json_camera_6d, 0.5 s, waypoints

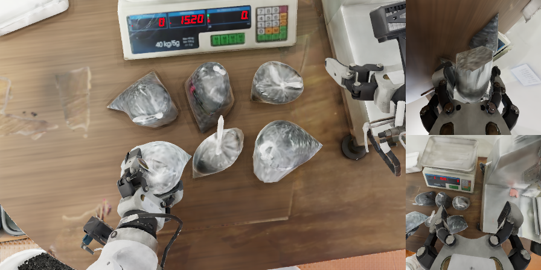R 233 -120 637, -21 -65 73, 97 -25 6, 119. L -87 60 785, 10 -66 75, -61 -63 -47, 80. Camera 875, 0 -22 -98
{"right": {"position": [0.233, -0.120, 0.637], "rotation": [-0.147, -0.720, -0.678, 0.966, -0.252, 0.057], "gripper": 0.119}, "left": {"position": [-0.087, 0.060, 0.785], "rotation": [-0.785, 0.409, 0.465, -0.611, -0.633, -0.475], "gripper": 0.080}}

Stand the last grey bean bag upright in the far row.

{"right": {"position": [0.232, -0.120, 0.637], "rotation": [-0.145, -0.720, -0.679, 0.967, -0.249, 0.058], "gripper": 0.119}, "left": {"position": [-0.092, 0.030, 0.813], "rotation": [-0.509, 0.735, 0.448, -0.859, -0.470, -0.205], "gripper": 0.040}}
